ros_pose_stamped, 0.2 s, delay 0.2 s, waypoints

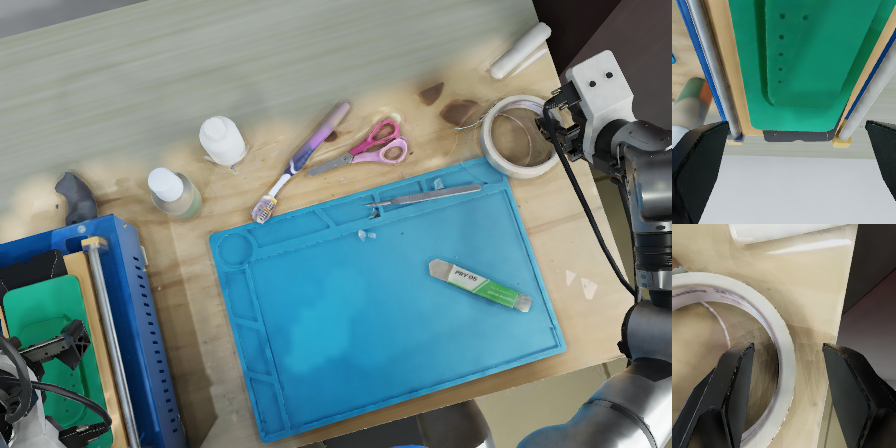R 354 -327 18, 64 13 -76, 20 -98 -1, 38. L 247 270 160, 41 2 -91, -5 100 -1, 79. Camera 165 8 760, 18 -5 -98, -29 -96 0
right_pose: {position: {x: 0.3545, y: -0.3266, z: 0.0183}, orientation: {x: -0.932, y: -0.091, z: -0.348, w: 0.037}}
right_gripper: {position: 0.0381}
left_pose: {position: {x: 0.2469, y: 0.2701, z: 0.1598}, orientation: {x: -0.027, y: 0.978, z: 0.003, w: 0.209}}
left_gripper: {position: 0.0790}

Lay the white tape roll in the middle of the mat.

right_pose: {position: {x: 0.3569, y: -0.3254, z: 0.0188}, orientation: {x: -0.932, y: -0.093, z: -0.349, w: 0.037}}
right_gripper: {position: 0.0000}
left_pose: {position: {x: 0.2466, y: 0.2698, z: 0.1597}, orientation: {x: -0.026, y: 0.978, z: 0.006, w: 0.206}}
left_gripper: {position: 0.0796}
